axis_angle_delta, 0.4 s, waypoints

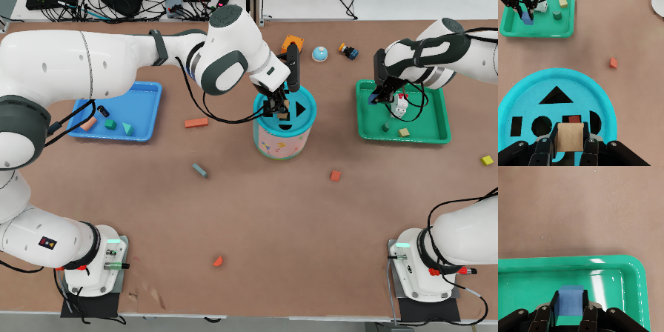R 544 -440 72, 3 22 -98, 100 -9 1, 29. L 388 -80 260, -2 -41 -91, -100 5 0, 30. Camera -98 3 1024, 36 2 -93, 1 -100 -2

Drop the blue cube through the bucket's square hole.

right position: -0.4 -0.4 0.9; rotation: -0.65 0.70 -0.31 1.2; gripper: 0.0
left position: 0.2 -1.1 -0.5; rotation: -0.92 -0.26 0.31 1.0; gripper: 0.0
